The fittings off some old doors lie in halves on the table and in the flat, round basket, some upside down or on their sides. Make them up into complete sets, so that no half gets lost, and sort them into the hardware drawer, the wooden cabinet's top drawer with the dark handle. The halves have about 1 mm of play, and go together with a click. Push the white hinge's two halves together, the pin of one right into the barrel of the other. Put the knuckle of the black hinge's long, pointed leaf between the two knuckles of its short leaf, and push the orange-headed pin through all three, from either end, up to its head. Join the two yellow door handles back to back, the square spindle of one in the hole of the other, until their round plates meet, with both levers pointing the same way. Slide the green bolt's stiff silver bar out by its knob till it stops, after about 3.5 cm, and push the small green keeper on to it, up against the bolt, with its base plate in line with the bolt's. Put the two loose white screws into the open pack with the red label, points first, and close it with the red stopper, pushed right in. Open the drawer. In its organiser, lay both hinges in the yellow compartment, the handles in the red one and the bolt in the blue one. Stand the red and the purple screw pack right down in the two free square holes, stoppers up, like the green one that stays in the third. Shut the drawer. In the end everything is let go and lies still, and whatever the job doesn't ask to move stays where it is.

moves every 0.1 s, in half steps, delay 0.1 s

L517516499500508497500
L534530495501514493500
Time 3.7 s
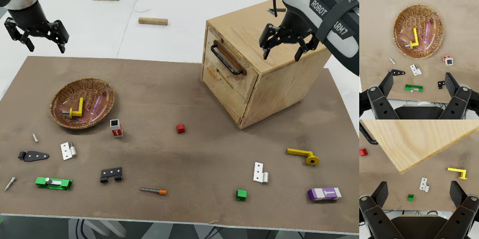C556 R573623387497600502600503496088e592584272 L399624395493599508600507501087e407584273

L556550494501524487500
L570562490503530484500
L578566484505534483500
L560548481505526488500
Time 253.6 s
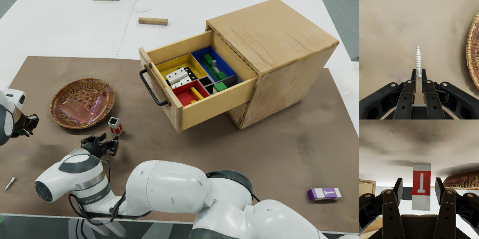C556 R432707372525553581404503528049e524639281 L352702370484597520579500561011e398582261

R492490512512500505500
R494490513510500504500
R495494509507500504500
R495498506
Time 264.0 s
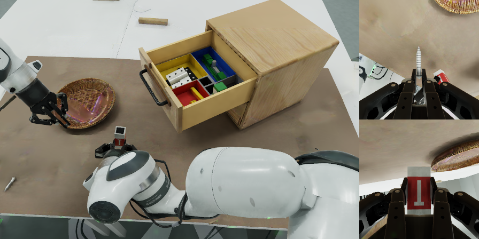C556 R448685352483556581402480493032e558593269 L408668357541589479560491579011e400582256

R561504437497482513490 L579462490467488486490
R558504447496486510490 L562470493473490492490
R557506454496486510490 L565472493470492492490
R556508461496486510490 L570470493468492491490
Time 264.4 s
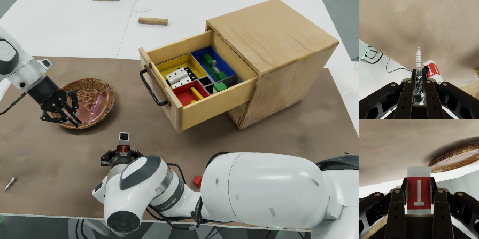C556 R452685346475555580404477486032e563589266 L419663356550582471556495583011e401582259

R556510464496484510490 L583466491465492488490
R551510470496488510490 L563474495471492493490
R543510479496490507490 L566476495471494493490
R536508486496492507490 L572476491468494491490
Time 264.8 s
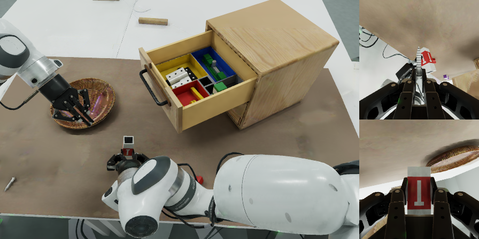C556 R455685344469554578405474481032e567587264 L431660354557574464553499585011e402582263

R531510492495492506490 L583472488465494488490
R528510493495494506490 L566480492470494492490
R528510490496496504490 L568484493468496493490
R528510487496496504490 L573484490467496492490
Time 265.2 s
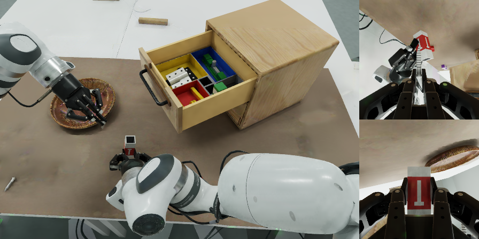C556 R456685345467554578406473479032e568587263 L443657353565564458551505586011e404583266

R525510484495496503490 L584482489465496491490
R525510484495496503490 L567486490470498495490
R523506489 L562494491471498496490
R519502493 L555498490471500496490
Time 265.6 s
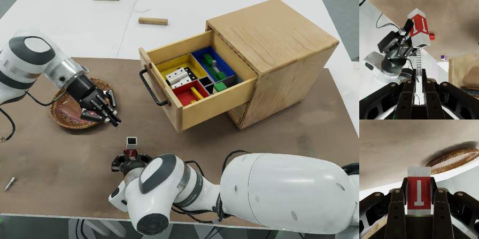C556 R458687343465555576407471479032e569586263 L454655351570554453550511586011e406583270

R511498496 L552498490473500495490
R504498498 L546502490474500496490
L539502492477500499490
R496502502 L532502491479500500490
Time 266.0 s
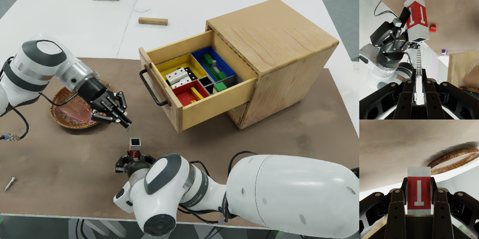C556 R460686343465555576407471478032e570586261 L462655350573546450549516586011e408584273

R496502502 L519498490483502501490
R496502502 L515500489485502502490
R496502502 L513502488486502501490
R496502502 L515504489486502501490
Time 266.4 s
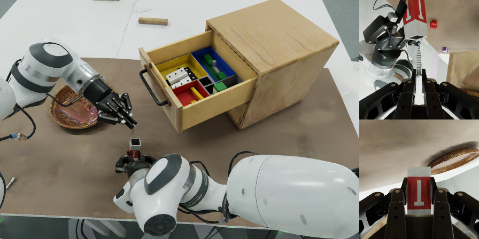C556 R460686343465555576407471478032e570586261 L465656350574543448549518585011e409585274

R496502502 L518506486483502501490
R496502502 L518508486483502501490
R496502502 L513506488485502502490
R496502502 L508504491487502502490
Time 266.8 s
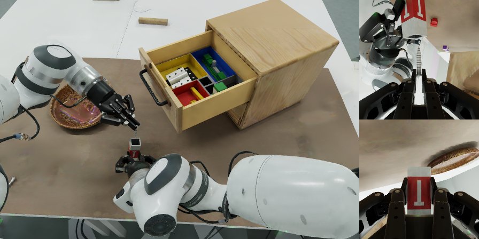C556 R460686343465555576407471478032e570586261 L467657349574541447550519585011e409585275

R496502502 L502500491489502504490
R496502502 L502498491489502504490
R496502502 L501498490489502504490
R496502502 L501498490489502504490
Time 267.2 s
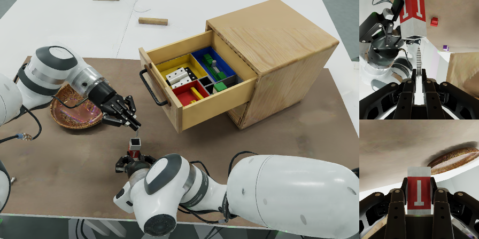C556 R460686343465555576407471478032e570586261 L468657349574540447550521584011e410585276

R496502502 L500498494492502503490
R496502502
R496502502
L497498503
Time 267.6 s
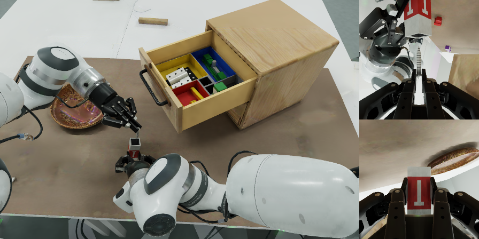C556 R460687343465555576407470478032e570586262 L468657347574539445550524583011e410585276

L496498504
L496498504
L497500503
hold
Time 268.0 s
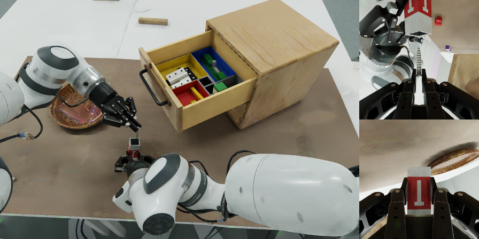C556 R459687343465555576407470479032e570586262 L468657348574539445550524583011e410585277

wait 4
L497506497502502504490
L496510496503502508490
L491522495505502510490
L490530494505502510490
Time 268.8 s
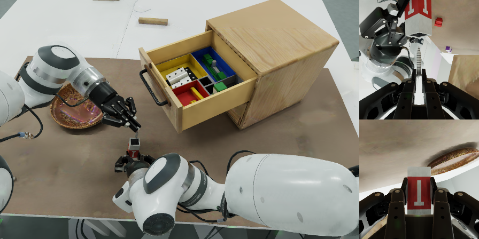C556 R459687343465555576407470479032e570586262 L467658348572540444550525583011e410585277

L487538494506500508490
L487544494506500505490
L490542494506498502490
L493542493506498500490
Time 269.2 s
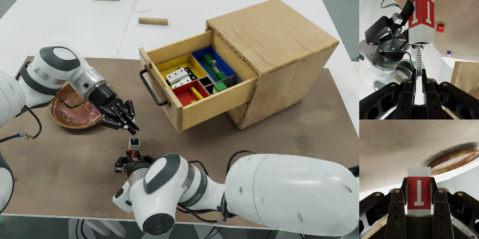C556 R459687343465555576407470478032e570586262 L465661347570542443550527582011e410586277

L493538493507498498490
L491536495508498499490
L491536495508498499490
L493530496508500499490
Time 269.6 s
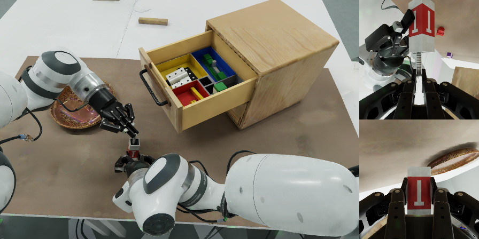C556 R459687343465555576407470478032e570586262 L465664346571542443550527582011e410586278

L494530495508500499490
L493530496508500499490
L496528496508498499490
L496524496508498499490
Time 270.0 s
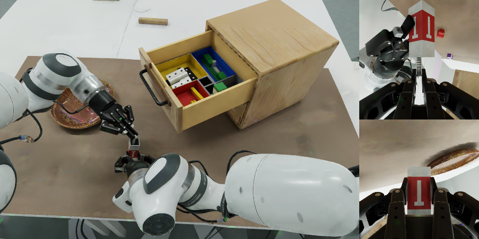C556 R459687343465555576407471478032e570586262 L464666346570542443551527582011e410586278

L497520497507498501514
L497516497507498501512
L497516497508498499512
L497516497508498499505
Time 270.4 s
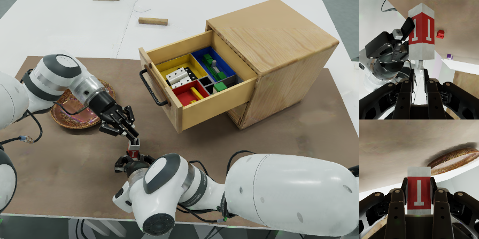C556 R459687343465555576407471478032e570586262 L464667346571542443550527582024e410586279

L497512495506500500500
L497506495
L498500496
L500496497
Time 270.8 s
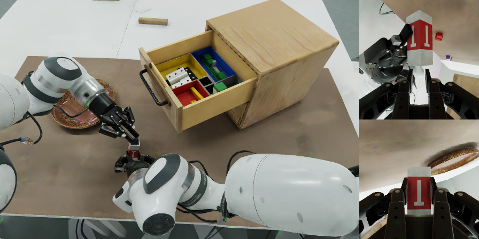C556 R459687343465555576407471478032e570586262 L463669346571543444550525583024e410586278

L500496497
L500496497
hold
hold
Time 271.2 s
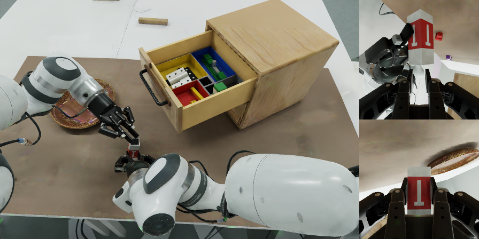C556 R459687343465555576407471478032e570586262 L463668345571544444550524583024e410586277

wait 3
L498488509
L494476516
L475452528504504501500
L458430538507508501500
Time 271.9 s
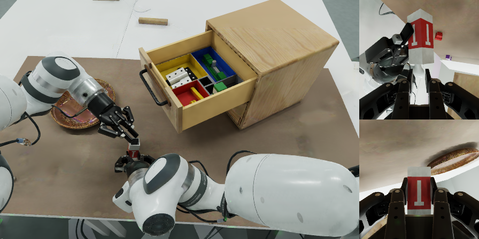C556 R459687343465555576407471478032e570586262 L463667347571544445550523584024e409586277

L432436531514516502500
L412452524517522502500
L400470516520526502500
L397488508518528500500
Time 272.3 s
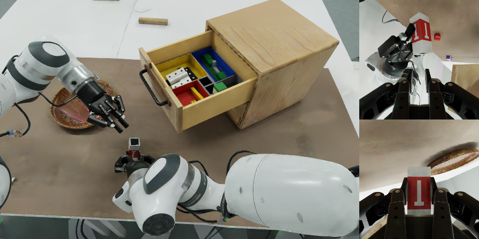C556 R459687343465555576407471478032e570586262 L452661351566552445556516582024e408585277

L397500502518530500500
L399508499518532500500
L426506499511526499500
L428510497511526499500
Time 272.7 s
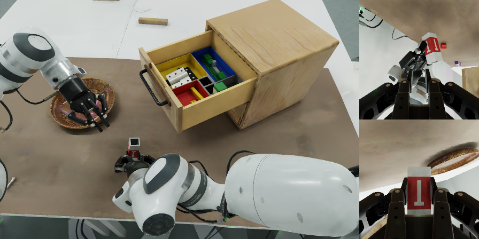C556 R459687343465555576407471478032e570586262 L437662350557560444565508575024e407585277

L422514498511528499500
L410520495514530499500
L428512500510524498500
L426516499510524498500
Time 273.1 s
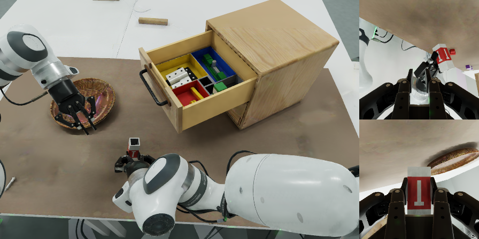C556 R459687343465555576407471478032e570586262 L426665349549566443574502567024e406585277

L422520498510526498500
L412526497511530499500
L431520500508524499500
L429524501510524501500
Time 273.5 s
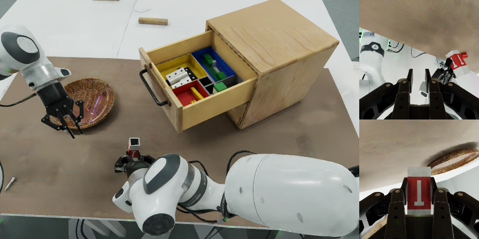C556 R459687343465555576407471478032e570586262 L415668347542570441582499557024e405585277

L424530502511526499500
L413536498513530501500
L432530498508522499500
L430534494508522499505
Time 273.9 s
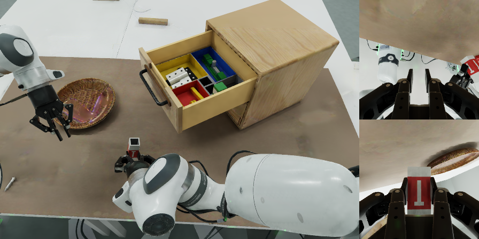C556 R459687343465555576407471478032e570586262 L403672347533574442589496545024e404585277

L427538492508526499505
L416542490511530499505
L434534490507524498500
L434534487507524498500
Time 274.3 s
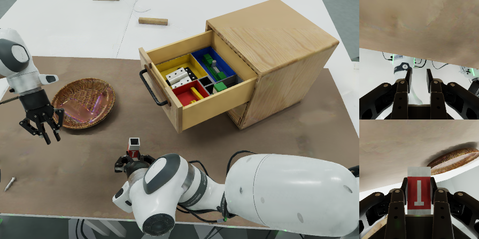C556 R459687343465555576407471478032e570586262 L392677346524578442594495533029e404585277

L428536485508526499500
L418542481510530501500
L437532484507522498500
L438532480507524498500
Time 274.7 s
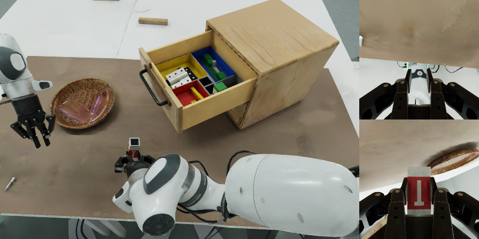C556 R459687343465555576407471478032e570586262 L381683345515581444598495519029e403585276

L432534477507526498500
L422538476508530499500
L439530478506524500500
L439532475506524500500
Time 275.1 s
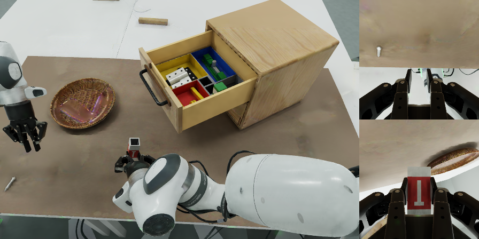C556 R459687343465555576407471478032e570586262 L371688343507584445600496505029e402585276

L435536474506528500500
L426544472506530500500
L443534474503524500500
L446538471503524500500
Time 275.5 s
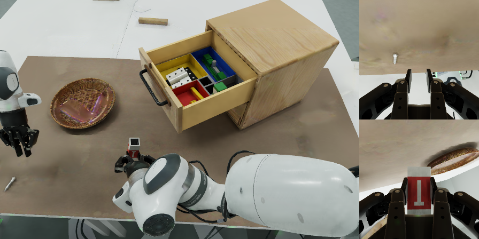C556 R459687343465555576407471478032e570586262 L361694341498585448600497491029e401585275

L449538471503524500500
L449538471503524500500
L454534470503520500500
L460528473503516500500
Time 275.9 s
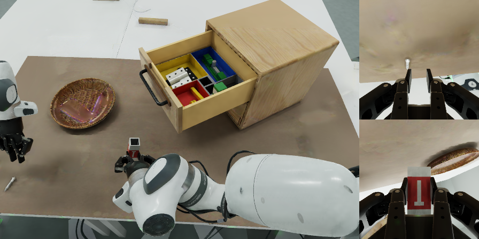C556 R459687343465555576407471478032e570586262 L353700338490586450598499478029e400585274

L469524475501514499500
L476520476500510500500
L482516478500508500500
L483514480500506500500
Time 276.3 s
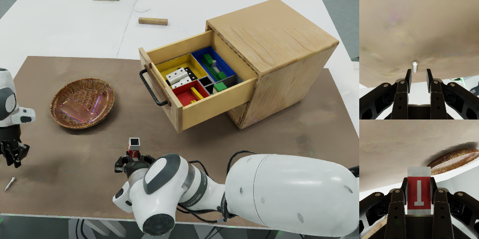C556 R459687343465555576407471478032e570586262 L350704336486587452596500471029e400585273

L485512481500506500500
L483512480499506499500
L483512480499506499500
L486508482
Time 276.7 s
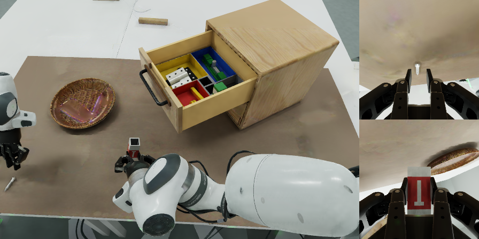C556 R459687343465555576407471478032e570586262 L348706335483587453594500467028e400584273

L488502484
L491498486
L491498489
L491498489
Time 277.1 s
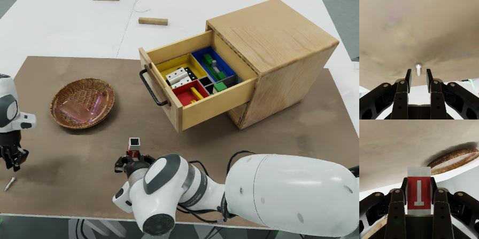C556 R459687343465555576407471478032e570586262 L348707335483587453594500466028e400584273

L492498488
L494498489
L497498492
L500498494
L501498499
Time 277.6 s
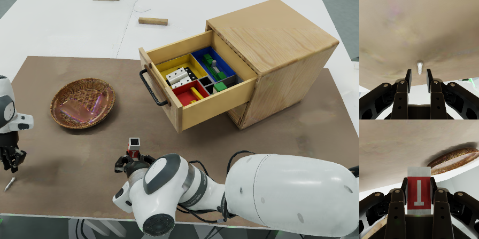C556 R459687343465555576407471478032e570586262 L346707333484587453594500467028e399584272

L503498500
L503498500
hold
hold
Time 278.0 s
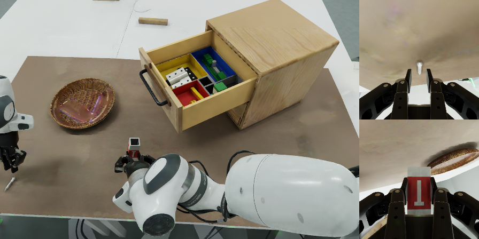C556 R459687343465555576407471478032e570586262 L347707334484587453594500466028e399584272

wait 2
L500506494
L498514490
L495528482
L493542478
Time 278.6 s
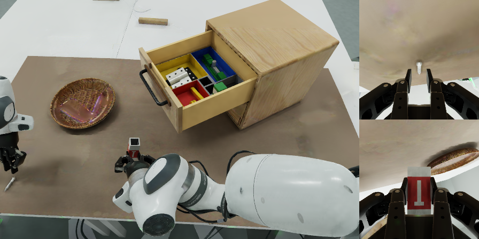C556 R459687343465555576407471478032e570586262 L347707332484586452594499467028e399584272

L490546481
L489546485
L488538492
L489532498
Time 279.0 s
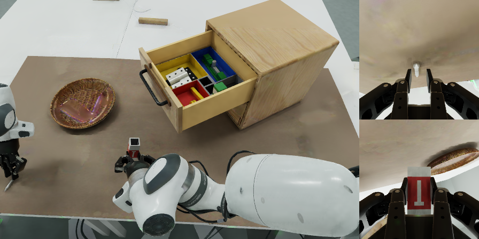C556 R459687343465555576407471478032e570586262 L346712328484586452594498467028e399584272

L489524504
L489520506
L489516509
L489514509
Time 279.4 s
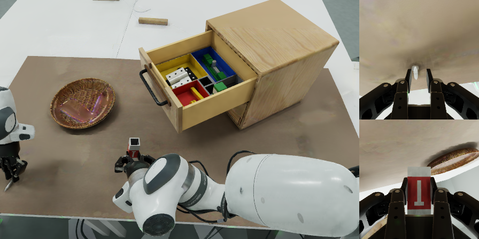C556 R459687343465555576407471478032e570586262 L346713327485586452594498466028e399584272

L489514509
L489514509
L489512506
L492510503
L495504503
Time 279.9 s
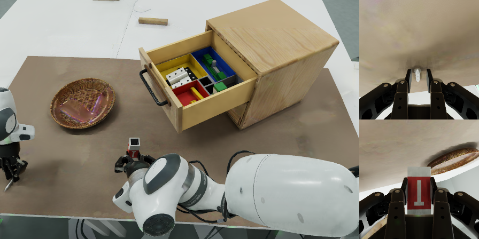C556 R459687343465555576407471478032e570586262 L345715328484587452594499466028e399585273

L499500504500500503491
L500496506500500503491
L502496504500500503492
L502496504
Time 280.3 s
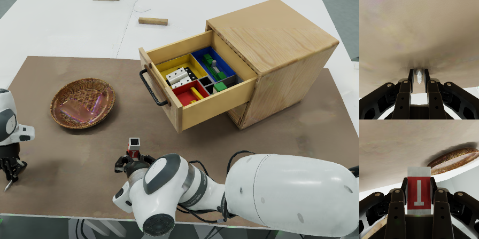C556 R459687343465555576407471478032e570586262 L345716328483586452594500466019e399585274

L501496501
hold
hold
hold
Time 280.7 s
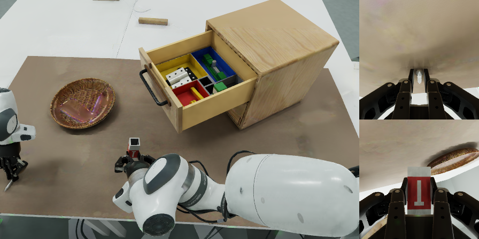C556 R459687343465555576407471478032e570586262 L345716328483586453594501466020e399585274

hold
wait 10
L501498499500500497481
L501498499499500499481
L501498499499500499481
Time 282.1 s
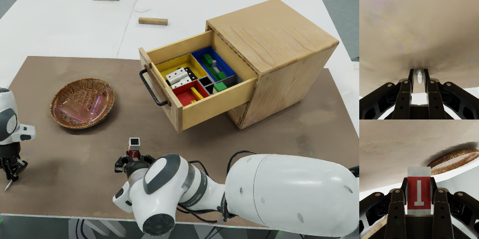C556 R459687343465555576407471478032e570586262 L345715328483586453594501467011e399585274

L501500499499500499490
L501500501501500499490
L501500501501500499490
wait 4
L501488501
L501476501
L500448500
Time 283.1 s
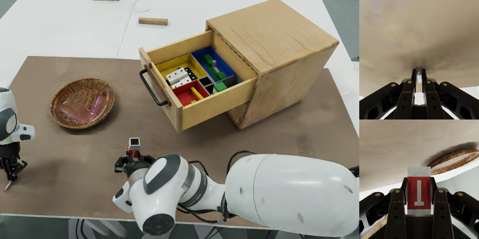C556 R459687343465555576407471478032e570586262 L345714328483586453594500467011e399585272

L500424500
L500422500
L500430500
L500456500
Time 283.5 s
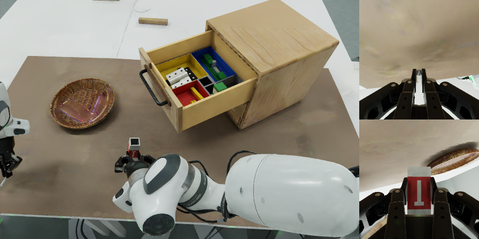C556 R459687343465555576407471478032e570586262 L345704328485587453595500468011e398583267

L499478499
L497494500
L497500500496504502490
L497502500496504502490
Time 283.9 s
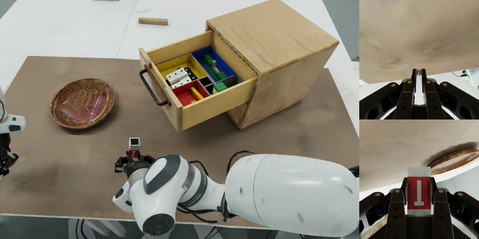C556 R459687343465555576407471478032e570586262 L345701328485587454595499468011e398583264

L497502500497504503490
L496502502
L497502500
hold
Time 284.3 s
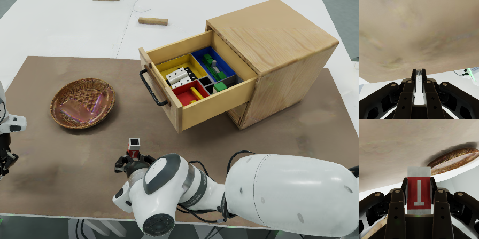C556 R459687343465555576407471478032e570586262 L345701328483587453594500467011e398583264

hold
hold
hold
hold
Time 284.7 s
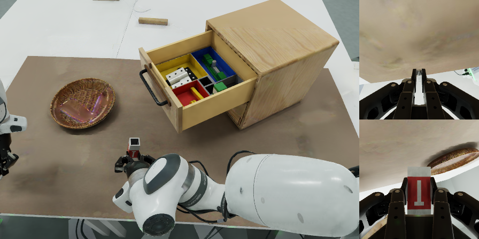C556 R459687343465555576407471478032e570586262 L345701328483586452594500466011e398583264

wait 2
R498502506503496497490 L511488502498504493490
R496506510504492496490 L524474506499508486490
R493512520508486491490 L549458508498516475490
R489516528511478488490 L573446514498520466490
R486520528509478487490 L576448514499518465490
R482524529508476485490 L585448516501520463490
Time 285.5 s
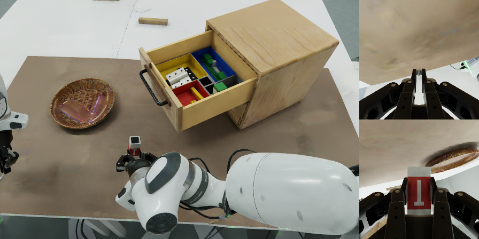C556 R460687345463553577407475472032e569586263 L352696329488586451590489458011e399583263

R475524534508474485490 L590450516502520459490
R474522533508474485490 L582456513502518462490
R474522533506476487490 L586456515502520462490
R475520531505478488490 L592456517503522460490
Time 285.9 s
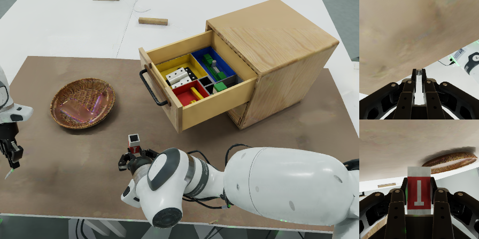C556 R459689349460551576409482464032e568587265 L362690331498587451582474450011e399582261

R476516527504480490490 L585460516505520464490
R479514521502484491490 L588458519506520463490
R481512515501488493490 L592456520506520460490
R482512511500490494490 L585460516506518463490
